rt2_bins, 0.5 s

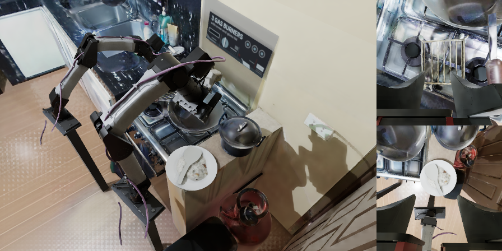R 273 -359 322, 51 -3 -86, -2 -100 2, 87. L 527 80 73, 23 -70 -68, -97 -19 -13, 52. Camera -155 -727 926, 47 44 -77, 69 -73 0

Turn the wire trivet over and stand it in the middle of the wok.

0 128 128 128 128 128 128 0 134 106 96 127 128 126 100
